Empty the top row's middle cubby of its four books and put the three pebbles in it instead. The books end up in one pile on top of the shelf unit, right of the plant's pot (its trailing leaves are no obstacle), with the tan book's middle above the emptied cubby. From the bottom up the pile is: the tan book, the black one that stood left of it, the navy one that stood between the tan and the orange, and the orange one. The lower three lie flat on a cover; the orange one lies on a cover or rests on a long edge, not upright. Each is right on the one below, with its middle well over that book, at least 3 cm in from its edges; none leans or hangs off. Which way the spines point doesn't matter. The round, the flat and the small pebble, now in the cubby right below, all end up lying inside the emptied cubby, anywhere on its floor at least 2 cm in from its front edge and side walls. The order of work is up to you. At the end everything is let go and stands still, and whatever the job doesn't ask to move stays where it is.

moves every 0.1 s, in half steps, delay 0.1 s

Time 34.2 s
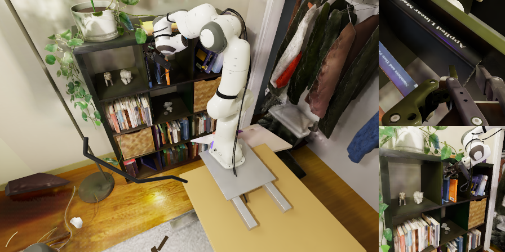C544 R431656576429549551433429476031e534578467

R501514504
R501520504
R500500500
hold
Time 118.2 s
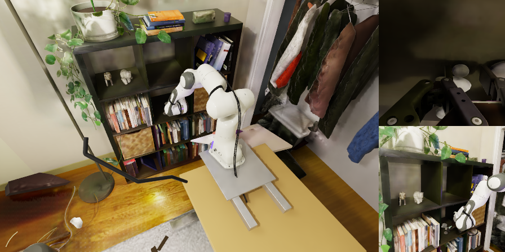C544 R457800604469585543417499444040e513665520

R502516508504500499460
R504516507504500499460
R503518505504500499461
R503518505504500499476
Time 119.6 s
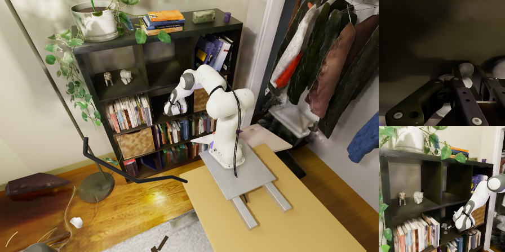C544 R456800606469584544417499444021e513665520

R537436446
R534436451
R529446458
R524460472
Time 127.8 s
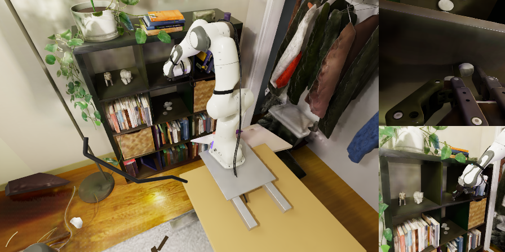C544 R461712596472587541417500444021e527592493

R475514526
R484514518
R492514510
R497514505
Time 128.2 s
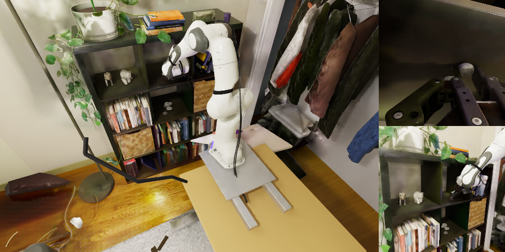C544 R459712599471586542418501443021e525593494

R499514504
R499514504
R499514504498502500518
R499514504498502500518
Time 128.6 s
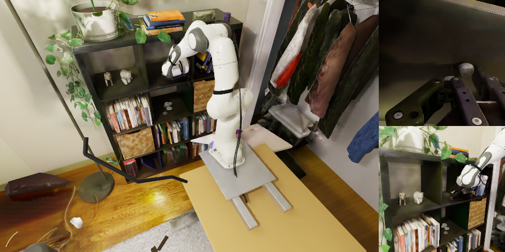C544 R458712599471586542418501443021e525594494

R499514504498500500518
R499510504498500500510
R497502505
R497502505
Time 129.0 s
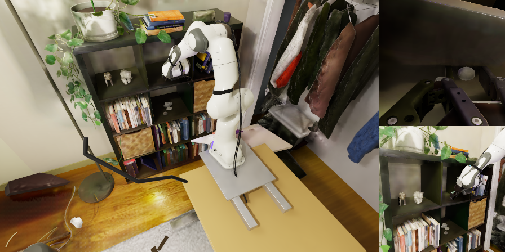C544 R459714599472586542417500444039e525594495

R497502505
R497502505
R497502505
R497502505
R497502503
R506478490
R515454476
R529444450493498496523
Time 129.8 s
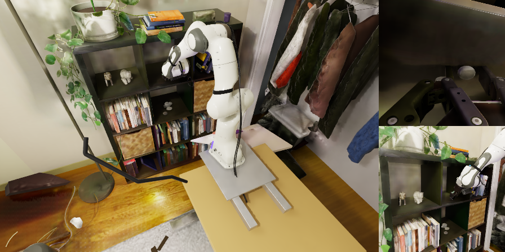C544 R458714599472586542417500444039e525594495

R542434426488498493523
R552428406485496489523
R559430392483496488511
R561436385483494488500
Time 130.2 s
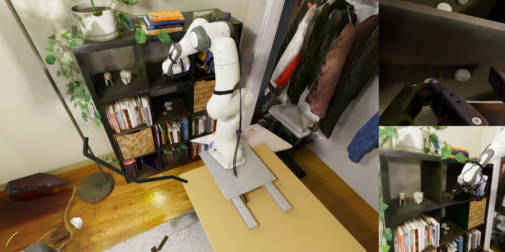C544 R462710593475590537418500443063e528590490

R563444383483494488500
R550454406488494491500
R551474410489494490500
R553492410488492491500
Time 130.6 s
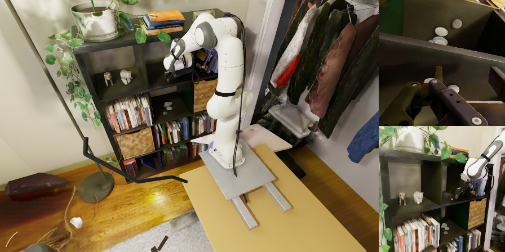C544 R469705580480594527418499443063e533583481

R557506402485492487500
R546500424489492490500
R539514437494492493500
R534532451497492495500
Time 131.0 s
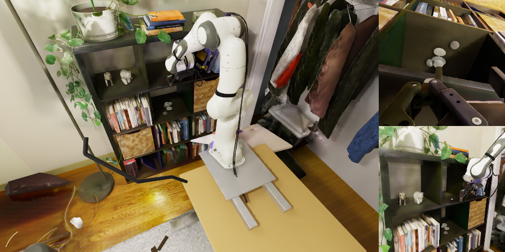C544 R475710570485597520419499442063e535581477

R534552453495492495500
R525542465497492497500
R520554479500494498500
R514564491502494500500
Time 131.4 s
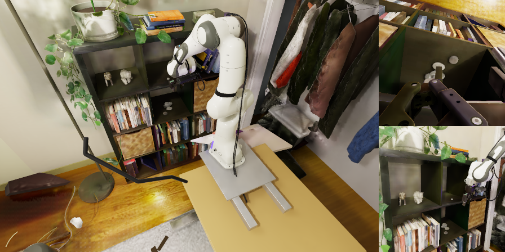C544 R478717564488598516419499441063e534582478

R515578492502494500500
R514562497502494500500
R512568499504494501500
R509568502504494501500
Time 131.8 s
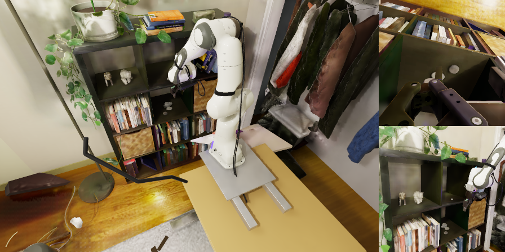C544 R480730562488598514419499441063e530586485

R509576502504492501500
R509558502504492501500
R504562509507492503500
R497566515507494503500
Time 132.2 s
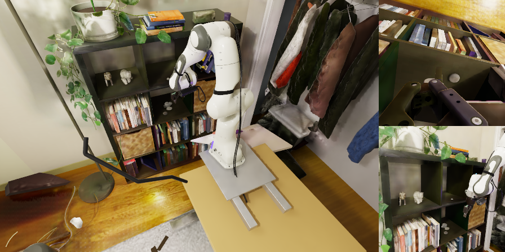C544 R480742561488598514420499440063e527592492

R492574518509494504500
R492558518507494503500
R487564522509494504500
R481566525512494506500
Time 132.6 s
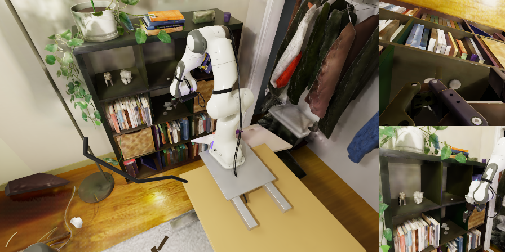C544 R480753561487598516420499440063e523599500

R475574526514494507500
R478558522512492506500
R471560525514492507500
R465560533514492509500
